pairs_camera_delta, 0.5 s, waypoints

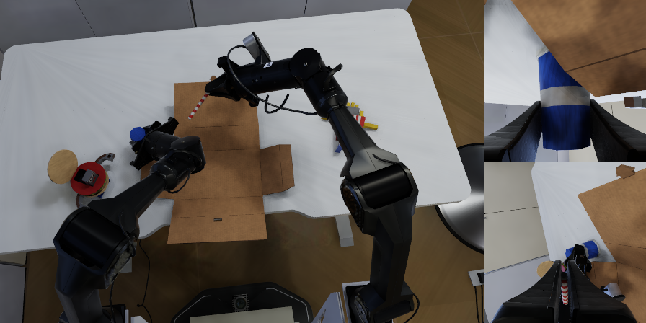R -65 -160 780, -86 5 51, 48 45 75, 6. L -245 -56 874, -65 -20 74, -57 77 -29, 40. Camera 854, -1 -36 -93

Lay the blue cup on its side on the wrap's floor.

R: position x=+0 y=+0 z=+0 grip=-6 | L: position x=-4 y=-13 z=-22 rotation rx=+1.4 ry=+0.3 rz=-1.1 grip=-40
